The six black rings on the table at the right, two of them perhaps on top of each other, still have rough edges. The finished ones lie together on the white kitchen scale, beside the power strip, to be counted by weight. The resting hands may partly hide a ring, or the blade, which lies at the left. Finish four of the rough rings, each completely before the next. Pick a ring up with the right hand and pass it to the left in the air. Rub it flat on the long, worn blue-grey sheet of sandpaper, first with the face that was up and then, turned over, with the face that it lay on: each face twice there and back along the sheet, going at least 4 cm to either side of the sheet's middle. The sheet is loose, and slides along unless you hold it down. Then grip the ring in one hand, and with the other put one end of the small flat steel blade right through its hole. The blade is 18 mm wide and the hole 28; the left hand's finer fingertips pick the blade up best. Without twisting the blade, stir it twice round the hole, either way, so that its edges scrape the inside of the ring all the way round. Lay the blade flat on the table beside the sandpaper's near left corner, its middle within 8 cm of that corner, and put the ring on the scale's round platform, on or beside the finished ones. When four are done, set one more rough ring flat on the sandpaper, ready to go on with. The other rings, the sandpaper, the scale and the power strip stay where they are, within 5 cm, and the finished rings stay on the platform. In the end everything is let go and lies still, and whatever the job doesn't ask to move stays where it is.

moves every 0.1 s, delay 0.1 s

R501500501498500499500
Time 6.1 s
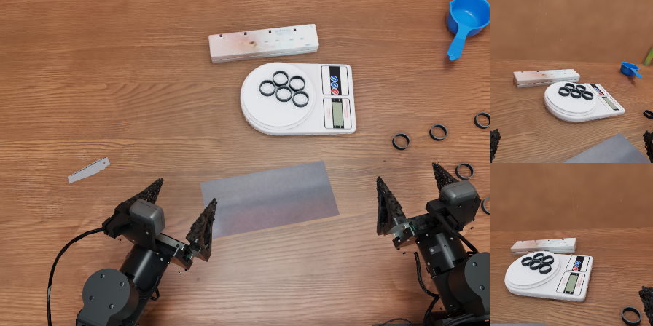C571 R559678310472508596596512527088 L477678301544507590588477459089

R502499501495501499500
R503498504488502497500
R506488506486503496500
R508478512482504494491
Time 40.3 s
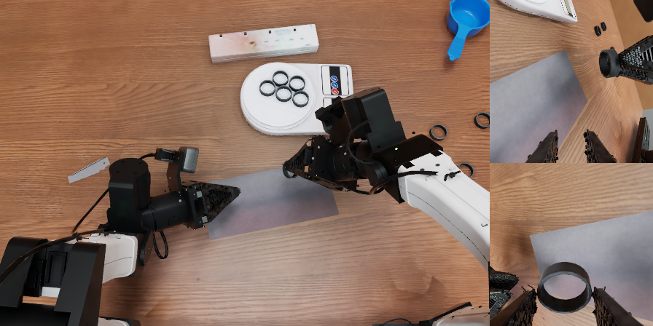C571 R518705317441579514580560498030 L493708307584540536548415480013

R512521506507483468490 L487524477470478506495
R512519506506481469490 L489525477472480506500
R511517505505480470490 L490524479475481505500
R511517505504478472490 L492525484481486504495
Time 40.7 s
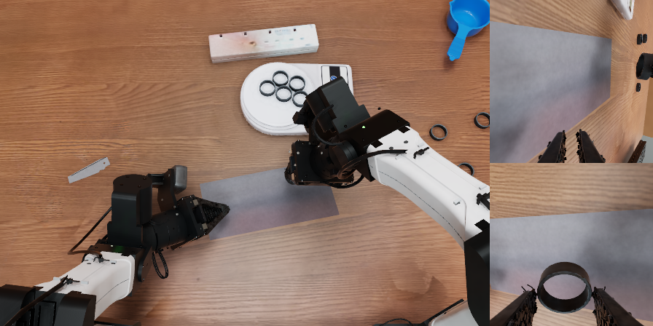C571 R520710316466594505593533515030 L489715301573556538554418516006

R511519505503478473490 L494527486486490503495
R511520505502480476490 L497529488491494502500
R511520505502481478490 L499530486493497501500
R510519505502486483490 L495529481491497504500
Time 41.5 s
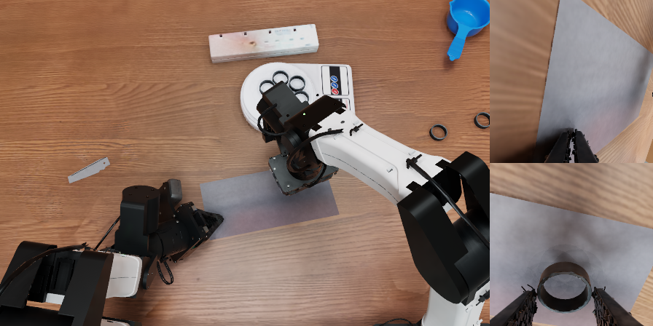C571 R522721316497600499591503542030 L487724300567562540554422530000

R506521499500498496490 L470543465484489518500
R508517497499498496490 L470542467484490518500
R509515493498499495490 L471540468485490518500
R509512493498499496490 L472539469485491518500
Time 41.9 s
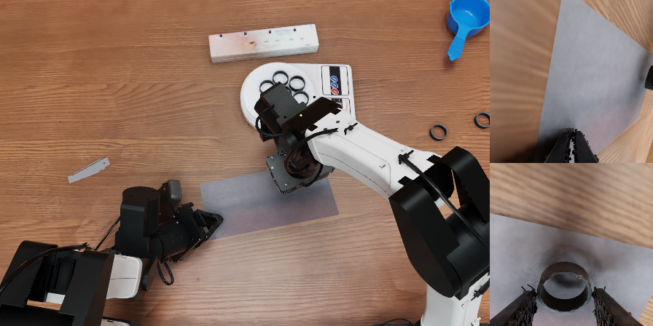C571 R522723318497600500590503542030 L487724300567562540554422531000

R509511494498499496490 L472539469485491518500
R509511494498499496490 L472539468485491518500
R509511494498499496490 L472540468485491518500
R508509495499499497490 L472540468485491518500
R505506497 L472540468485491518500
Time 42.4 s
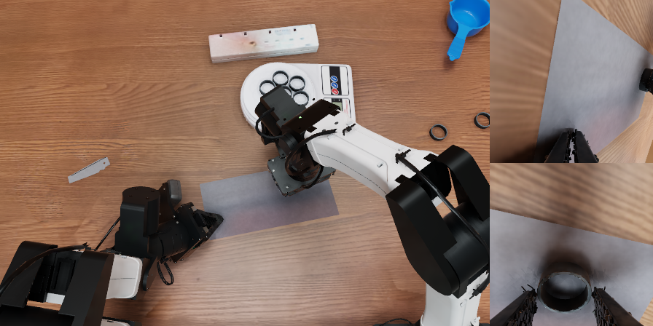C571 R523724317499600499590501543030 L487724300567562540554422531000

R505505497 L472539468485491518500
R505505497 L472539468485491518500
R490504494499500501490 L472539468485491518500
R475502491498500504490 L472540468485491518500
R472501491498500505490 L472540468485491518500
R464501490497500506490 L472539468485491518500
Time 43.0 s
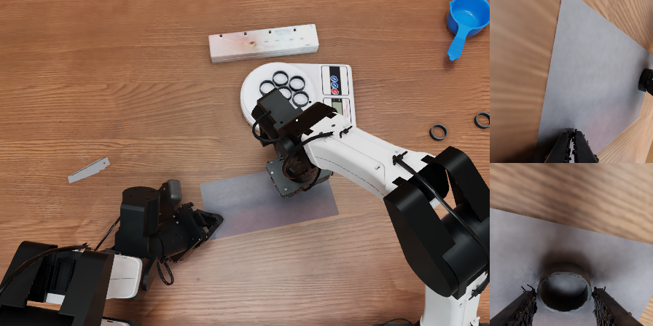C571 R522724317502600502590498544030 L487724300567562540554422531000

R456500487496500507490 L472539468485491518500
R452499486496501507490 L472539469485491518500
R451499485495502507490 L472540468485491518500
R453500485495502507490 L472540468485491518500
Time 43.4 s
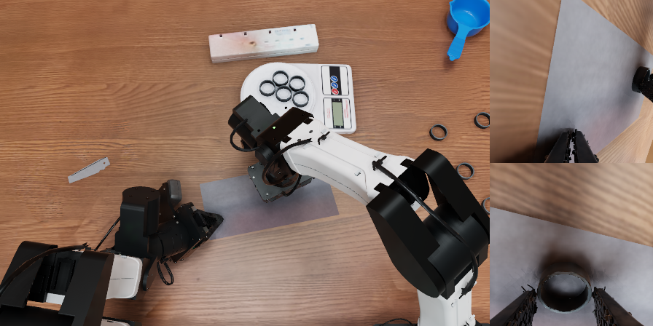C571 R513724315501600502589498546030 L487724300567562540554422531000

R455500486495503506490 L472540468485491518500
R455500486496503506490 L472539468485491518500
R454501485496503506490 L472539468485491518500
R454501485496503506490 L472539468485491518500
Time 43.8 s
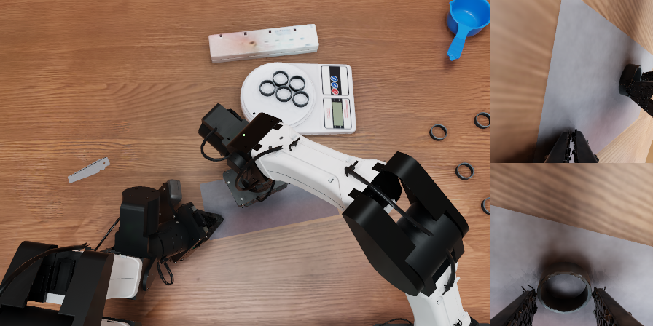C571 R502724313500600503589499546031 L487724300567562540554422531000

R455502485495503505490 L472540468485491518500
R458502485495503505490 L472540468485491518500
R461502485495503505490 L472539469485491518500
R484503490496502501490 L472539469485491518500
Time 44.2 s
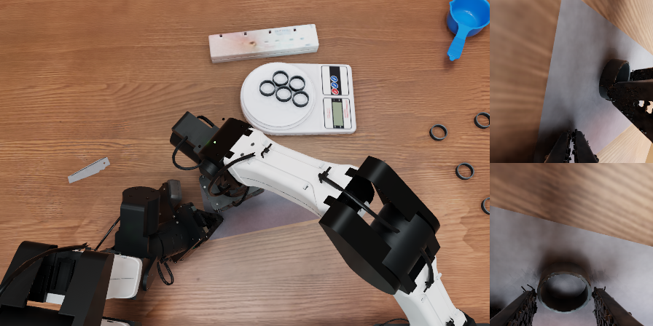C571 R492724311500600503589499545030 L487724300567562540554422531000

R508505496497502497490 L472539468485491518500
R525506501498502493490 L472540467485491518500
R526506501498502493490 L472540468485491518500
R537506503498501493490 L472539468485491518500
R551505506498501493490 L472539469485491518500
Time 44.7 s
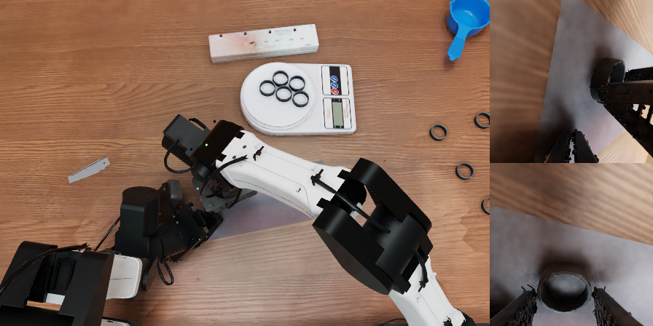C571 R492724311499600503589499545030 L487724300567562540554422531000

R554505507498501492490 L472539468485491518500
R557507510499501492490 L472540468485491518500
R566506514500501493490 L472540468485491518500
R561506514500502492490 L472539468485491518500
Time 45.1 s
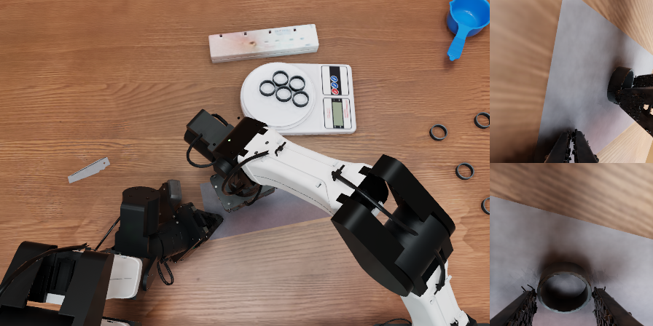C571 R500724311498600501589501545030 L487724300567562540554422531000

R560507513501501491490 L472540468485491518500
R561506513501501491490 L472540468485491518500
R559506512501502490490 L472540468485491518500
R562505513501502490490 L472539469485491518500
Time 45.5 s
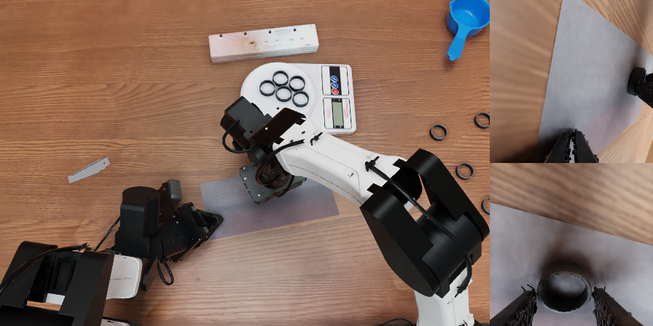C571 R514724315497600500589502545031 L487724300567562540554422531000

R563507513501501491490 L472539469485491518500
R559506512501501490490 L472540468485491518500
R532504504500501494490 L472540467485491518500
R505501497500501498490 L472540468485491518500
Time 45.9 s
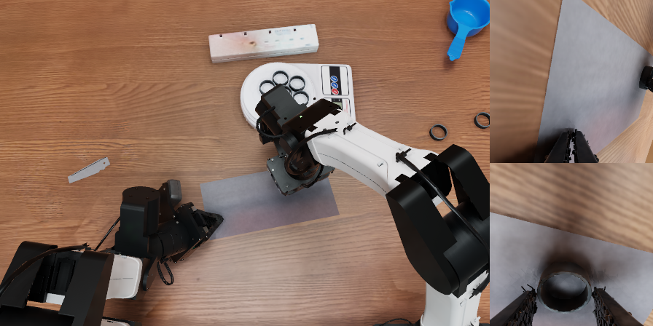C571 R522724318496600499589503545031 L487724300567562540554422531000

R488499492499502502490 L472539469485491518500
R488499492498502502490 L472539468485491518500
R480500490498502502490 L472540468485491518500
R472500489498502503490 L472540468485491518500
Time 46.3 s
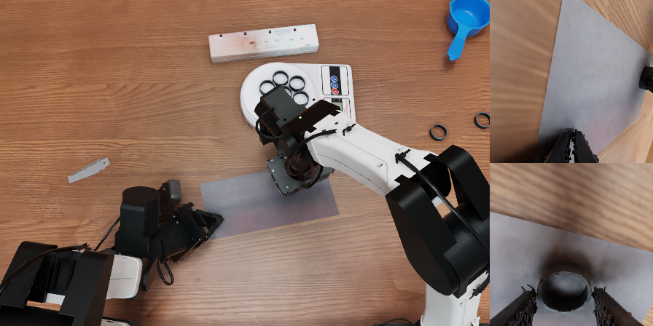C571 R522724317498600500589502545031 L487724300567562540554422531000

R464499488497502503490 L472540468485491518500
R459501488497502504490 L472540468485491518500
R457501488497503505490 L472540468485491518500
R457500487497503505490 L472539469485491518500
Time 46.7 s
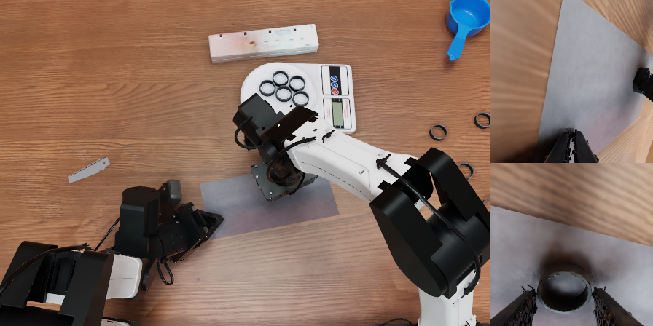C571 R514724315500600502589499546031 L487724300567562540554422531000

R455500486496503506490 L472539468485491518500
R455500486496502506490 L472540468485491518500
R455501485495502506490 L472540468485491518500
R455501485495503505490 L472539468485491518500
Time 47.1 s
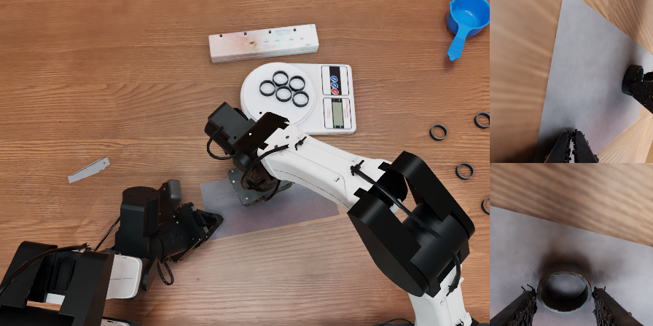C571 R505724313500600503589499546031 L487724300567562540554422531000

R455501485495503505490 L472539468485491518500
R455501484496503506490 L472539468485491518500
R459500485496502506490 L472540468485491518500
R462498485495502505490 L472540468485491518500
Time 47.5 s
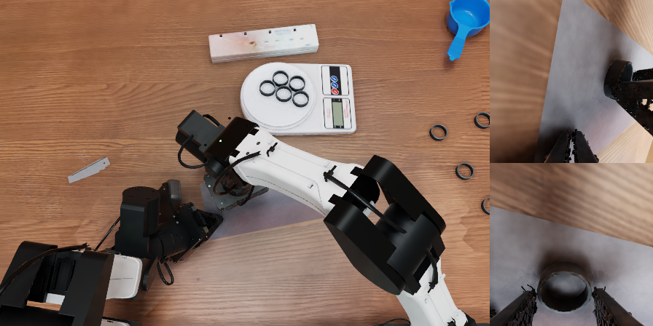C571 R494724311500600503589499545031 L487724300567562540554422531000

R486501491496502501490 L472539468485491518500
R510505499498503496490 L472539469485491518500
R529507504499503492490 L472539469485491518500
R529507504499502492490 L472540468485491518500
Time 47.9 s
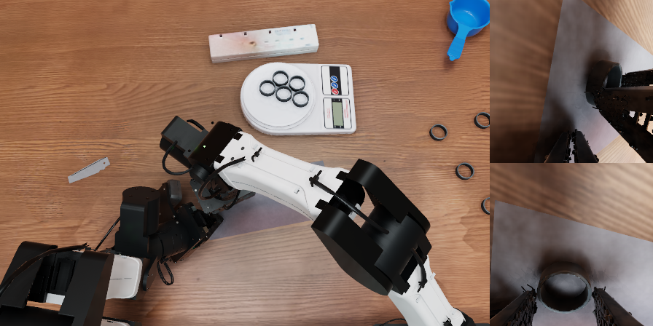C571 R490725310499600502589500546031 L487724300567562540554422531000

R541507506499502492490 L472540467485491518500
R555507510499502492490 L472540467485491518500
R566506513499503492490 L472539468485491518500
R555506512500502491490 L472539469485491518500
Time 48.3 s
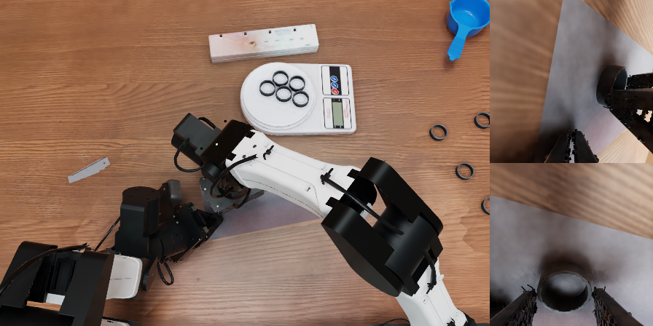C571 R495724310499600501589501546030 L487724300567562540554422531000

R562504515500502492490 L472539469485491518500
R571504516500502492490 L472539468485491518500
R568503517500502492490 L472540468485491518500
R552500512501501492490 L472540468485491518500
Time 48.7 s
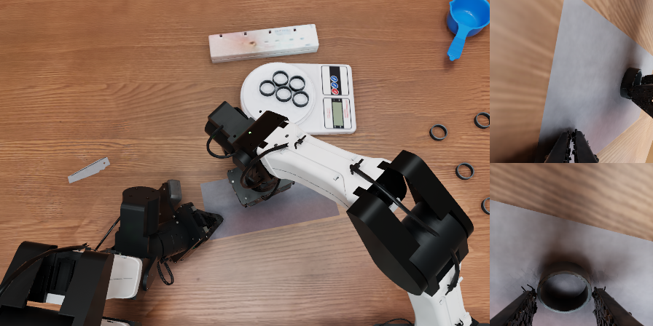C571 R507724313499600500590501544031 L487724300567562540554422531000

R546501510501500492490 L472539468485491518500
R542500509502500493490 L472539468485491518500
R541499509502501493490 L472540468485491518500
R539498508502502493490 L472540468485491518500
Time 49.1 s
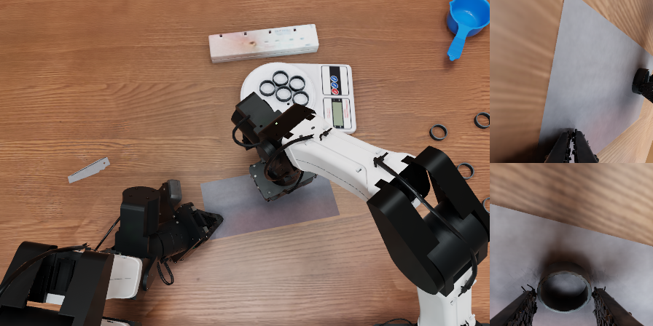C571 R517724315500600499589500546031 L487724300567562540554422531000

R534498508502502493490 L472540468485491518500
R531499507502502494490 L472539468485491518500
R529498507502502494490 L472539468485491518500
R529499506502502495490 L472539468485491518500
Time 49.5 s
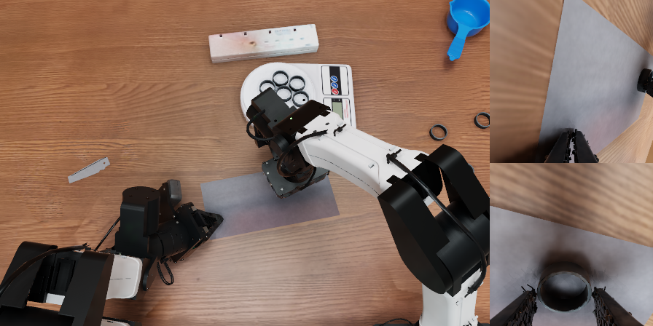C571 R522724317501600499589499546031 L487724300567562540554422531000

R528498506502502495490 L472540468485491518500
R528498506502503495490 L472540468485491518500
R524498505502503495490 L472539468485491518500
R521498504502503495490 L472539468485491518500
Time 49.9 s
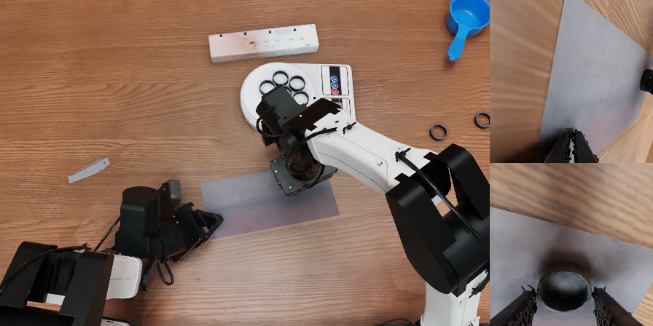C571 R525724317501600499589499546031 L487724300567562540554422531000

R519497503502502495490 L472539468485491518500
R518497503502502495490 L472540468485491518500
R500500500500500500490 L472540468485491518500
L472539468485491518500
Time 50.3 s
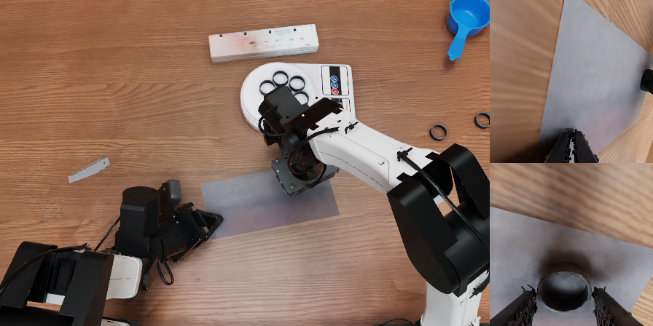C571 R525724317501600499589499546031 L487724300567562540554422531000

L472539468485491518500
R503500500 L472539468485491518500
R503500500 L472540468485491518500
R502500499 L472540468485491518500
R502500499 L472539468485491518500
R502500499 L472539469485491518500
L472539469485491518500
L472540468485491518500
L472540467485491518500
L472540467485491518500
L472539468485491518500
R501497500 L472539469485491518500
R501495500 L472539469485491518500
R501488500 L475535471487492516500
R500482501500501500490 L479531472488494514500
R499474502501502501490 L489519479492498508500
R493467510504503505490 L499508485496501502500
R487463515506505509490 L502494487498503500500
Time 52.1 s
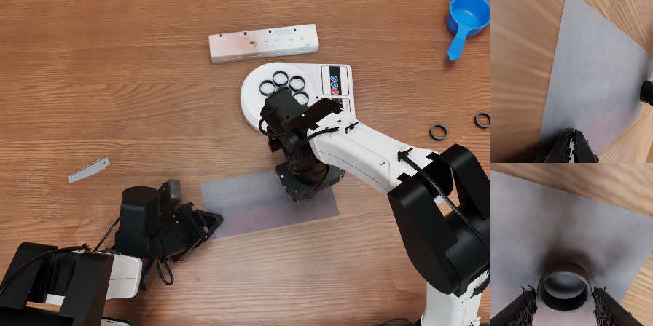C571 R528724313506600493589498546031 L487724300567563540554422531000

R484461516507506513490 L506481490499504498500
R481465514505508516490 L501469494502505501514
R480468511503509518490 L497459504508506504506
R479471509501510521490 L485462515516509511500
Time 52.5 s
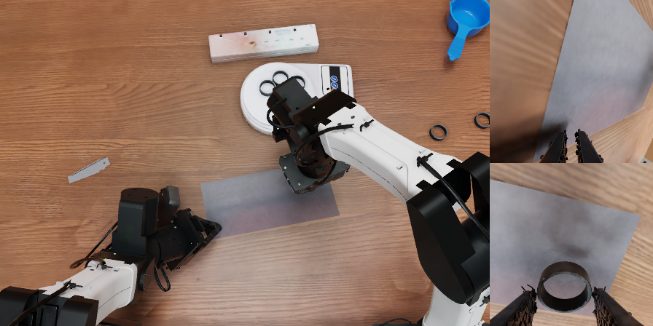C571 R528718315500600495591502541031 L486721295566567534556426537006

R477472507501511523490 L473473522521512518500
R477473505500511524490 L463487522521517526508
R478475500498511524490 L458492522522521531508
R478477499497510524490 L455494523521525534510
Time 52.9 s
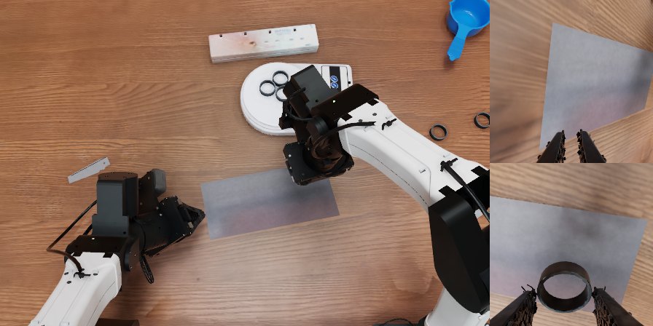C571 R525713317482598496594518530031 L477714301557574537571433524008

R478477499497509524490 L453497521517528535506
R478475499497509525490 L452499520514530535508
R478474499497508525490 L451498520512532534506
R478473499497508526490 L452498519508535533508
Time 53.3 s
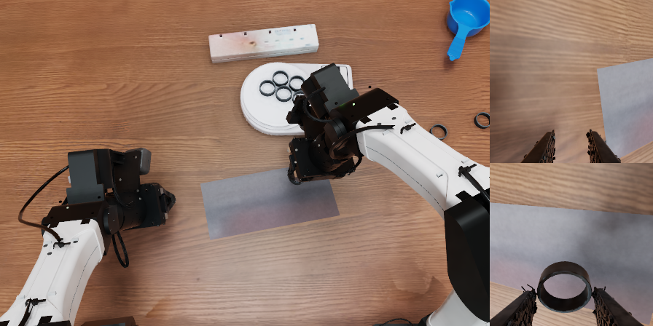C571 R521711316461592496590539518031 L460713308538586535592462494021

R478472498497507526490 L452498518505536532505
R478471497496506526490 L452498519502538530508
R478470498496506526490 L451498517500538528506
R479470498496505525490 L451498517497539526508
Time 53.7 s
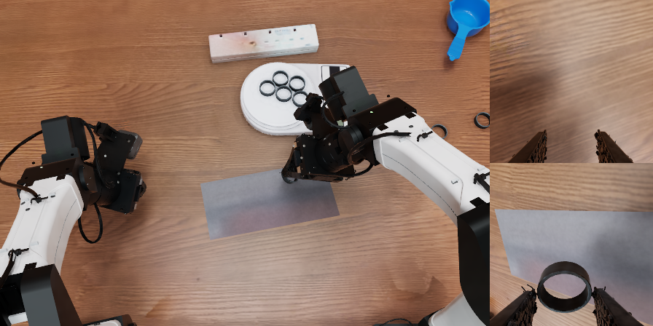C571 R517708316445584497583555509031 L447713314524594526593486467030

R480470497496504525490 L452498516495540524505
R481471497497502523490 L453498515493541521507
R483471497497501521490 L453498515491541518505
R485473497497500518490 L457498513490539514506
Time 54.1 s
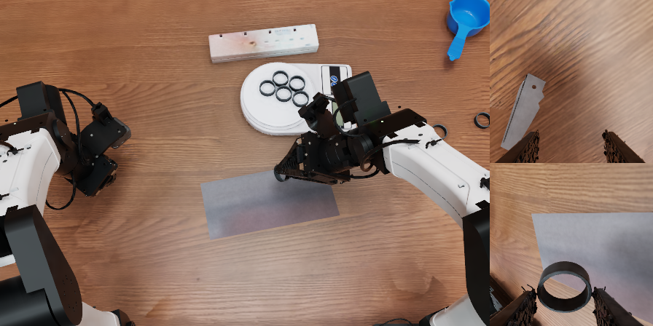C571 R514706316430572498572570502031 L432712320510599513577501436039

R487473499498500516490 L462499512490536512500
R489475499500500514490 L474505506493527508500
R490477499501499512490 L484510503496519505500
R492479499501499509490 L492508498497511502500
